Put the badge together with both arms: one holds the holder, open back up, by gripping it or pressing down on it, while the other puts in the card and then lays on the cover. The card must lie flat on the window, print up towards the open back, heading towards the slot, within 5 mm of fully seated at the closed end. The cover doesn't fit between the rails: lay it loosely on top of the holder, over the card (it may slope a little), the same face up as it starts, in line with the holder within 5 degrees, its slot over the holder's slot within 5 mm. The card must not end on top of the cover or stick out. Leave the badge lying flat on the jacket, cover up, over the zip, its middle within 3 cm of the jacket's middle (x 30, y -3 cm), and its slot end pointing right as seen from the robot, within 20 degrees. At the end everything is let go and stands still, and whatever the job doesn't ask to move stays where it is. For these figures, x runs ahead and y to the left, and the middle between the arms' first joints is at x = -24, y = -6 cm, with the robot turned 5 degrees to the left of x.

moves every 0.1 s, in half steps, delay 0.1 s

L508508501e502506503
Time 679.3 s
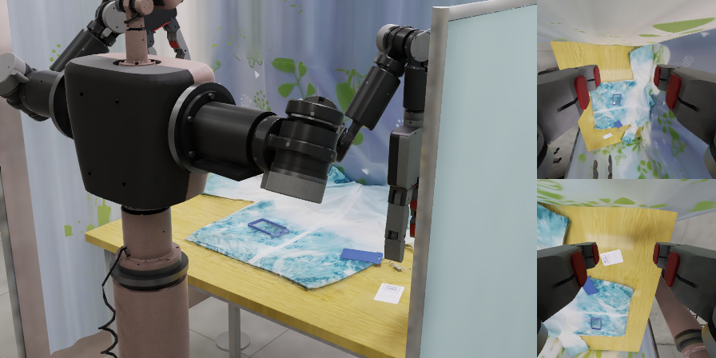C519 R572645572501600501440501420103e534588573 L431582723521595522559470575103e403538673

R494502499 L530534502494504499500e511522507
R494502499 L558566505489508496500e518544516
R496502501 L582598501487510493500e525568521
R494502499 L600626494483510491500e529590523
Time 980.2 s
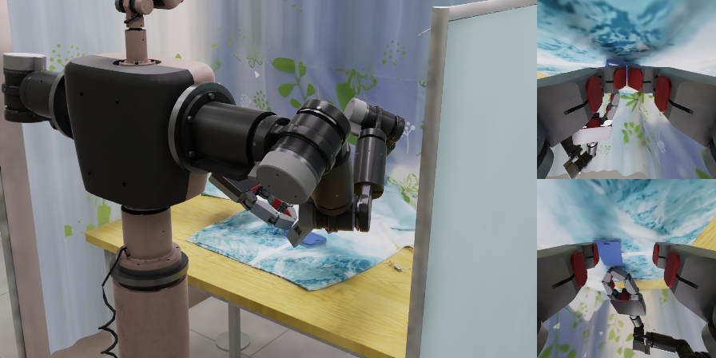C519 R527671649461580546423498437106e542618555 L517678680576550459547500588003e402601681

R505488509495502494500 L500494500
R503490510492502493500 L498492501
R504488512494500492500 L498492501
R503490510494500492500 L498492501
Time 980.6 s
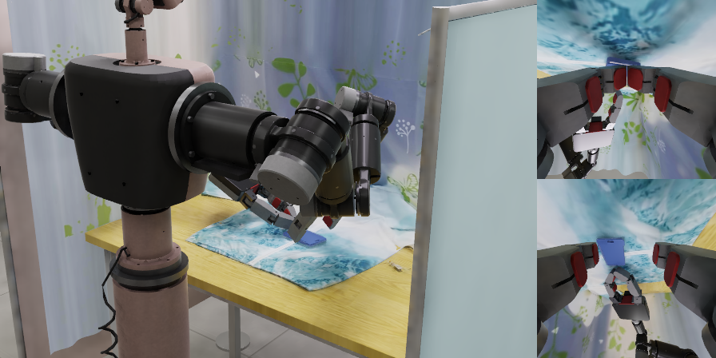C519 R528669650466584542422499437106e542612560 L517677679576550458548501588003e402600682

R503492508493500495500 L500494503
R502490509495500494500 L500494503
R503492508495502494500 L500494500e501480507
R501492507e512480506 L501494502
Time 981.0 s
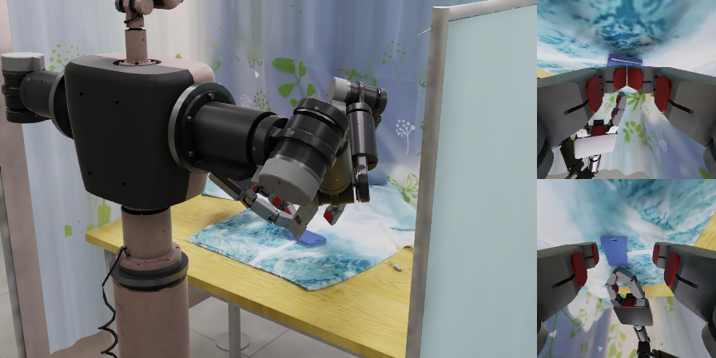C519 R529667652470587538422500438106e543607563 L517676678576550458548500588003e402595683

R501496504e517488499 L500492503
R506500501 L497492502
R502500499 L498492504
L498494504
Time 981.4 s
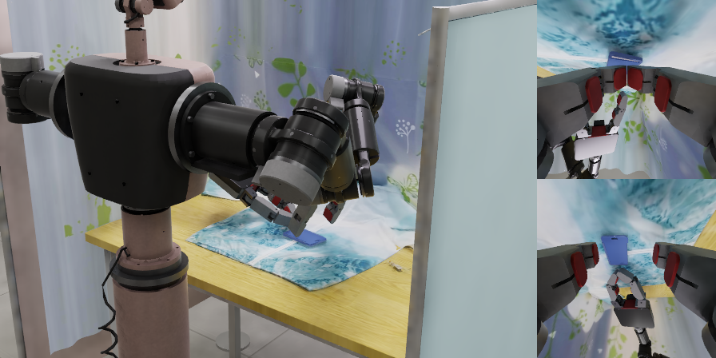C519 R528666653471588537422500438106e544605564 L517674679576550458548500588003e401593684

L498494501
L498494501
L498494504
L498494504
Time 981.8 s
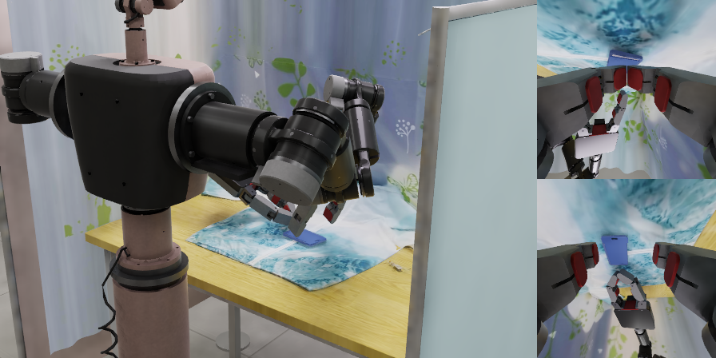C519 R528666653471588537421500438106e544605564 L517674679576550458548500588003e401590685

Re513494497 L498494501
Re513494497 L498494501
L498496504
L498494504
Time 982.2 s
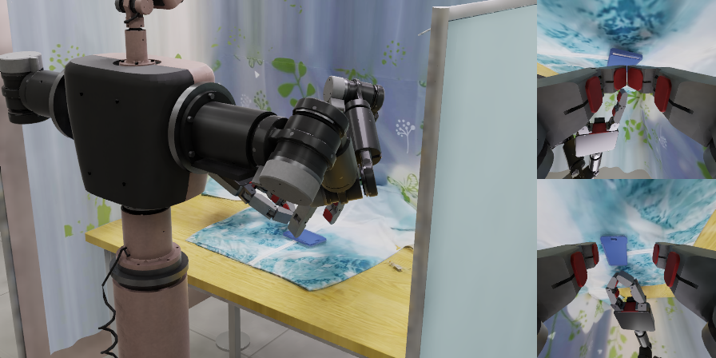C519 R528667652471588537421500438106e545605563 L516673679576550458548500588003e401589686

L498494504
L500494503
hold
hold
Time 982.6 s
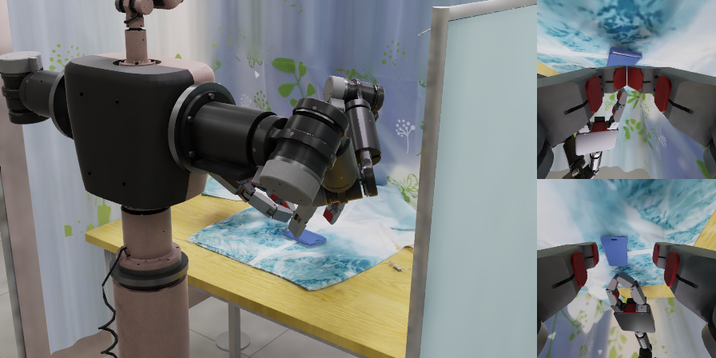C519 R528667652471588537421500438106e545605563 L516672679576550458548500588003e401588686

hold
hold
hold
hold
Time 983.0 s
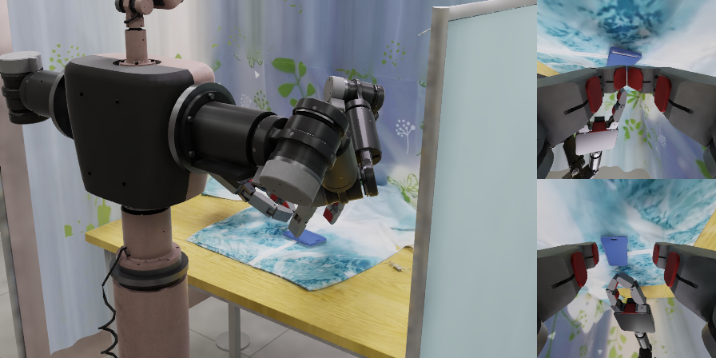C519 R528667652471588537421500438106e546605563 L516672679576550458548500588003e401585687

L485482504505500509540
L469466506509500518540
L467452513513500520540
L467454511513500520540
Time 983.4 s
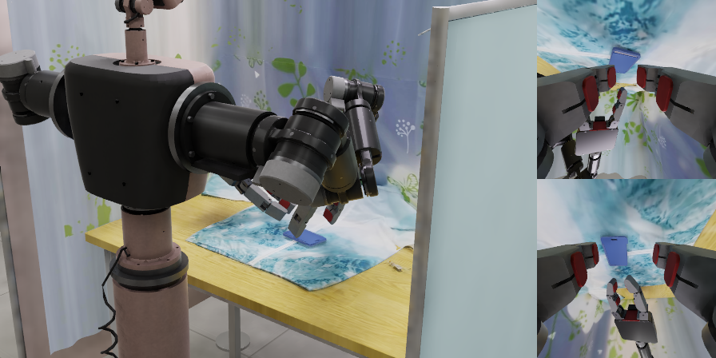C519 R528667652471588537421500438106e546605563 L512667681571558461548500588048e402574687

L483472508507500509540
L498492504501500502531
L500502500500500500516
L500500500500500500505
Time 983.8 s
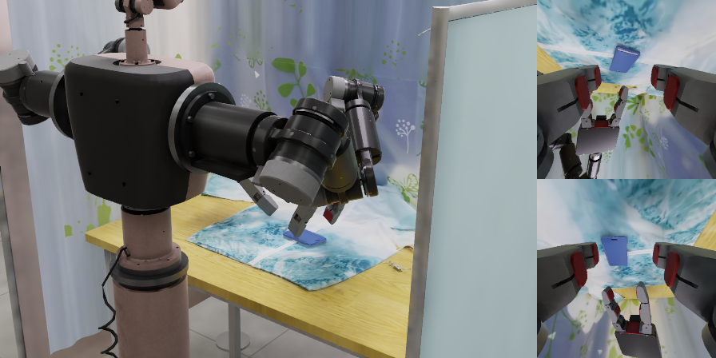C519 R528667652471588537421500438106e546605563 L509662681568564463548500588101e403562685

hold
hold
hold
hold
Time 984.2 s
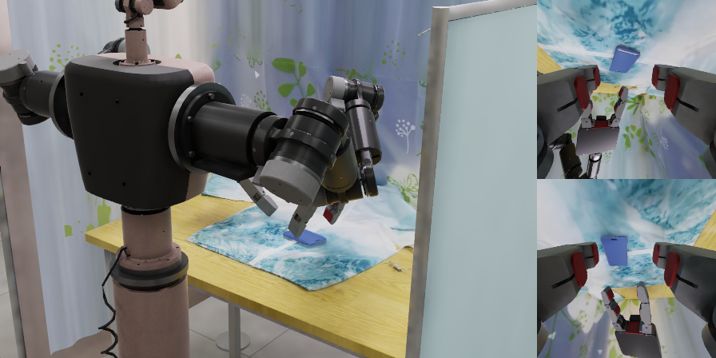C519 R528667652471588537421500438106e546605563 L509662681568564463548500588103e403562685

hold
hold
hold
hold
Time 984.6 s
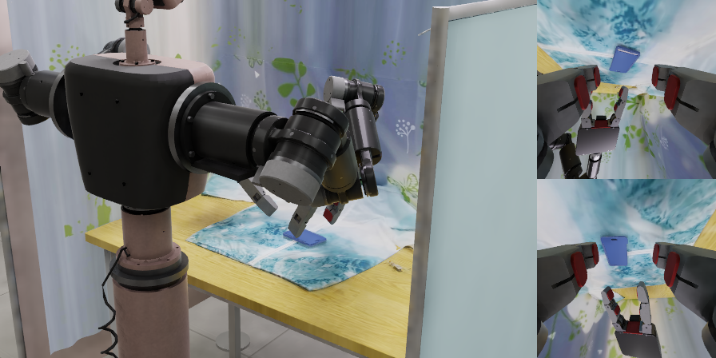C519 R528667652471588537421500438106e546605563 L509662681568564463548500588103e403562685

hold
hold
hold
hold
